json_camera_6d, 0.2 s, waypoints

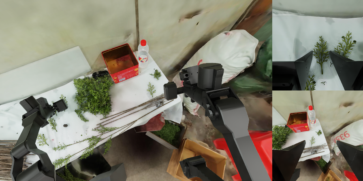R 183 -38 547, -18 -37 91, 97 -23 9, 86. L -496 109 779, -27 -9 96, 87 -45 20, 47. Camera 769, 0 -42 -91
{"right": {"position": [0.183, -0.038, 0.547], "rotation": [-0.174, -0.901, -0.398, 0.969, -0.229, 0.094], "gripper": 0.086}, "left": {"position": [-0.496, 0.109, 0.779], "rotation": [-0.414, -0.888, -0.199, 0.869, -0.451, 0.204], "gripper": 0.047}}

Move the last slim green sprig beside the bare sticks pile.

{"right": {"position": [0.194, -0.043, 0.537], "rotation": [-0.181, -0.897, -0.403, 0.967, -0.237, 0.094], "gripper": 0.086}, "left": {"position": [-0.496, 0.108, 0.775], "rotation": [-0.414, -0.888, -0.198, 0.869, -0.451, 0.204], "gripper": 0.044}}
